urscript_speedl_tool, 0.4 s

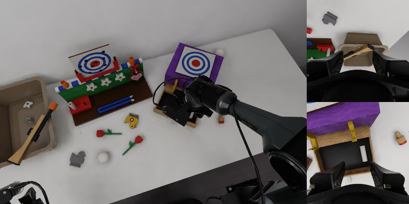R 134 675 262, 7 98 16, 82 4 -57, 54. L -343 558 -34, -30 79 54, -89 -2 -45, 55. Camera 767, 0 92 39, 100 0 0

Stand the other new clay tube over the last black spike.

speedl(in_tool([0.004, 0.007, -0.002, -0.03, 0.02, -0.03]), a=5) # right
rq_move(117) # right
speedl(in_tool([0.000, 0.000, 0.000, 0.00, 0.00, 0.00]), a=5) # left
rq_move(112) # left
